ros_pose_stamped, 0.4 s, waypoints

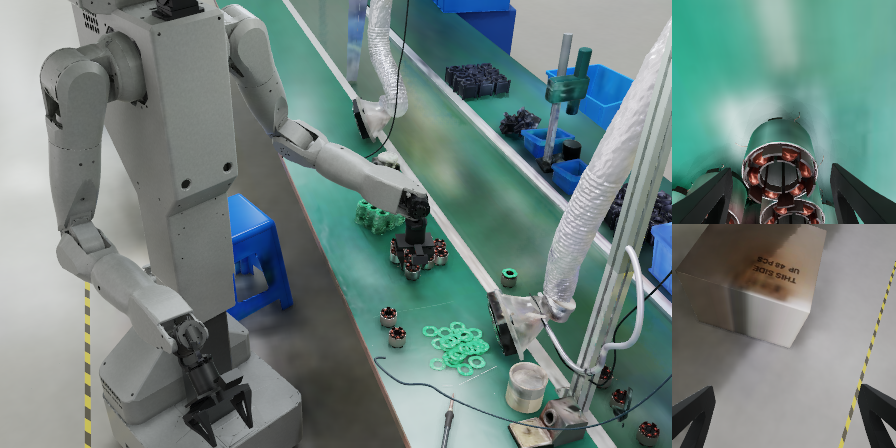R 603 -291 156, 80 -9 -59, 3 -98 18, 89. L 382 500 45, -1 0 -100, -62 -79 1, 60. Base. Camera 1449 -777 1317, -61 56 -56, 67 74 0
right_pose: {position: {x: 0.6028, y: -0.2905, z: 0.1562}, orientation: {x: 0.891, y: 0.053, z: 0.445, w: 0.076}}
right_gripper: {position: 0.0890}
left_pose: {position: {x: 0.3822, y: 0.5003, z: 0.0446}, orientation: {x: 0.945, y: -0.326, z: -0.003, w: 0.002}}
left_gripper: {position: 0.0598}
base: {forward: 0.0000, left: 0.0000, turn_left: 0.000}

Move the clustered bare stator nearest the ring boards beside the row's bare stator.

right_pose: {position: {x: 0.6028, y: -0.2906, z: 0.1561}, orientation: {x: 0.891, y: 0.053, z: 0.445, w: 0.076}}
left_pose: {position: {x: 0.3826, y: 0.4962, z: 0.0344}, orientation: {x: 0.945, y: -0.327, z: -0.002, w: 0.006}}
left_gripper: {position: 0.0605}
